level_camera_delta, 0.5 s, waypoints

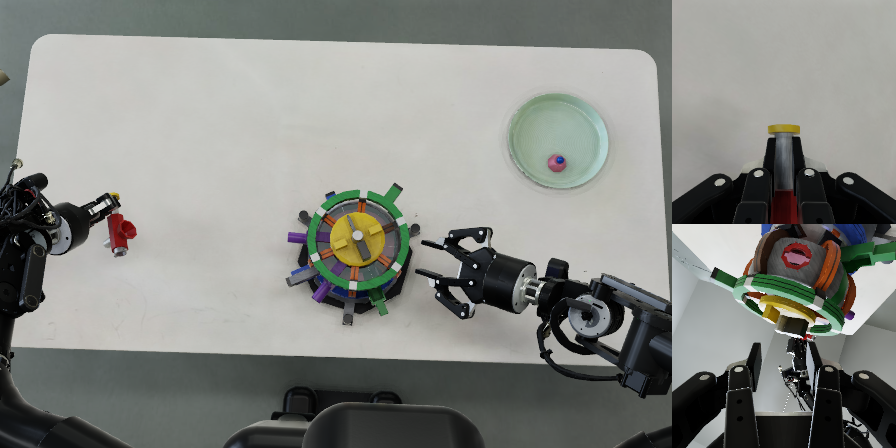R 138 1114 187, -77 54 36, -20 33 -92, 42. L -392 1257 303, 28 84 47, 81 -46 35, 14. Camera 1358, 0 98 21, 100 0 0

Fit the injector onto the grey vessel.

R483472507520488505501 L563480488497506477486
